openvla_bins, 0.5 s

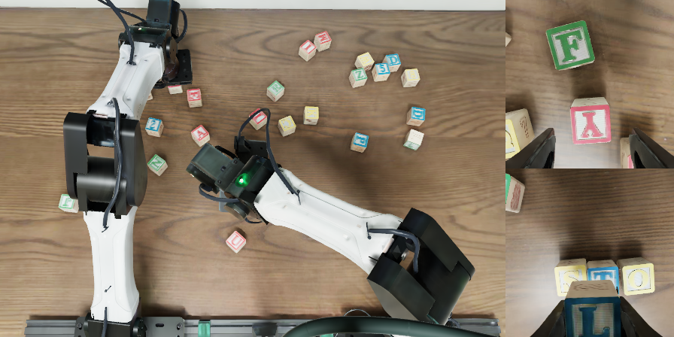R -4 48 851, 1 5 100, 100 5 -2, 30. L -178 -205 971, -4 0 100, 100 -9 4, 47. Camera 911, 2 -33 -94

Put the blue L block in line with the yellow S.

121 140 132 127 127 122 60 128 129 130 128 127 124 127
